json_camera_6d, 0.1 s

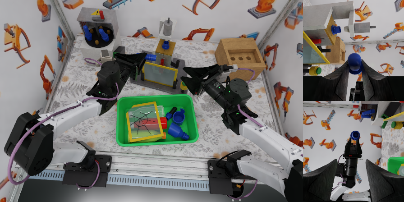R 131 -103 692, -61 -71 35, -3 46 89, 55. L -35 -177 737, 37 -80 48, 10 -48 -87, 22. Camera 850, 1 -47 -88
{"right": {"position": [0.131, -0.103, 0.692], "rotation": [0.791, -0.535, 0.297, -0.026, 0.456, 0.890], "gripper": 0.055}, "left": {"position": [-0.035, -0.177, 0.737], "rotation": [-0.925, -0.368, 0.095, 0.099, -0.475, -0.874], "gripper": 0.022}}

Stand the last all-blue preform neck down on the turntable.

{"right": {"position": [0.144, -0.085, 0.689], "rotation": [0.789, -0.538, 0.297, -0.013, 0.467, 0.884], "gripper": 0.060}, "left": {"position": [-0.068, -0.179, 0.752], "rotation": [-0.866, -0.492, -0.085, 0.337, -0.449, -0.828], "gripper": 0.010}}
